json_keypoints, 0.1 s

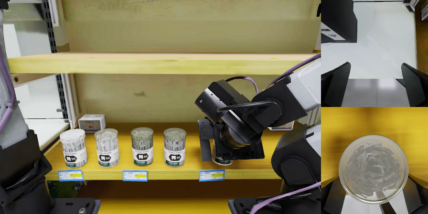R 186 -168 23, 81 -12 -58, -8 -99 10, 87. L 189 505 230, 83 0 -56, 0 -100 0, 87. Camera -247 5 298, 95 0 -30, 0 -100 -1
{"right": {"points": [88.5, -153.0, 92.4, 189.8, -115.0, 18.0, 181.2, -220.7, 28.5]}, "left": {"points": [90.3, 505.5, 297.4, 189.2, 451.5, 229.9, 189.4, 558.5, 229.5]}}

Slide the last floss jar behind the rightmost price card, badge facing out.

{"right": {"points": [99.7, -157.5, 100.2, 197.6, -100.4, 33.8, 203.0, -207.3, 36.0]}}
